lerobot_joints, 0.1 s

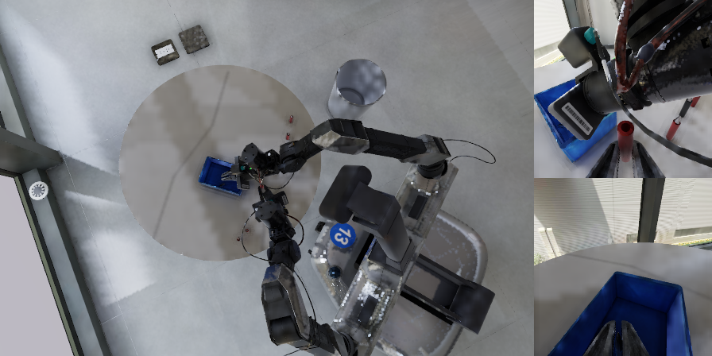R joints 42 131 -114 -10 -12 -17, 532 63 484, 68 50 -53, 59 -81 0, 7. L joints -46 99 -55 -33 17 14, 401 38 520, 66 -47 -59, -58 -82 1, 10. Camera 313 165 1508, 9 -16 -98, -86 -51 0
{"right_j1.pos": 41.7, "right_j2.pos": 131.0, "right_j3.pos": -114.4, "right_j4.pos": -10.0, "right_j5.pos": -12.0, "right_j6.pos": -16.5, "right_grip.pos": 7, "left_j1.pos": -45.9, "left_j2.pos": 99.0, "left_j3.pos": -55.0, "left_j4.pos": -32.9, "left_j5.pos": 17.4, "left_j6.pos": 13.5, "left_grip.pos": 11}

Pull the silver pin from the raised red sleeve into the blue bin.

{"right_j1.pos": 42.1, "right_j2.pos": 129.8, "right_j3.pos": -114.1, "right_j4.pos": -9.3, "right_j5.pos": -12.9, "right_j6.pos": -16.3, "right_grip.pos": 17, "left_j1.pos": -45.9, "left_j2.pos": 99.0, "left_j3.pos": -55.0, "left_j4.pos": -32.9, "left_j5.pos": 17.4, "left_j6.pos": 13.5, "left_grip.pos": 0}
